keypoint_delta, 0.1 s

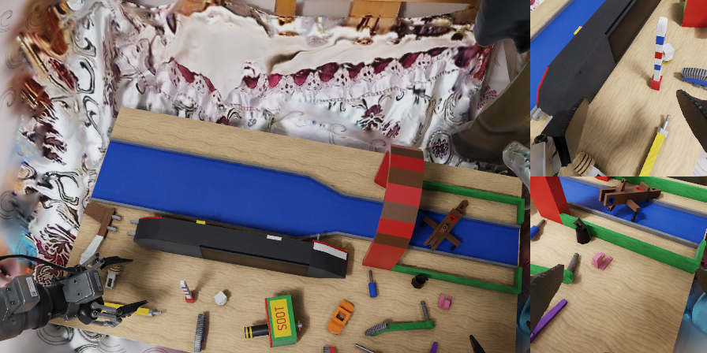R 390 1057 185, -21 57 80, 97 1 25, 100. L -218 1044 262, 68 64 36, 40 9 -91, 72. Camera 1290, 0 92 40, 100 0 0

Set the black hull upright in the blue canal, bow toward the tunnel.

L519490537488507483523508463
